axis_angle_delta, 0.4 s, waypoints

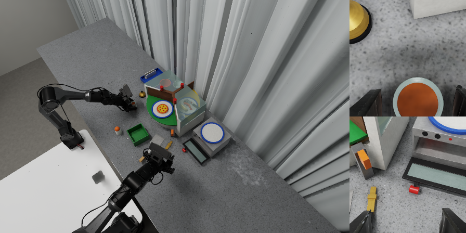R 306 -227 206, 77 24 -59, 30 -95 0, 49. L 391 221 31, 62 -14 -77, -22 -98 0, 57. Camera 111 -516 1065, 34 41 -84, 77 -64 0

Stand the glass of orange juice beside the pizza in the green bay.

right gripper: 5.0
left position: 0.3 -0.1 -0.1; rotation: -0.21 -0.98 0.04 0.1; gripper: 2.4
